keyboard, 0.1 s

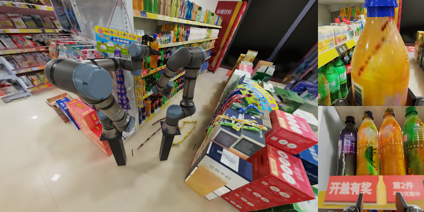R -90 491 1079, -81 -38 46, 49 0 87, 49. L -21 208 973, 38 19 90, 92 0 -39, 69. Camera 1346, 6 63 77, 100 -9 0

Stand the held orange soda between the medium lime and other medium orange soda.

R> d6 r8 s2 L> x40
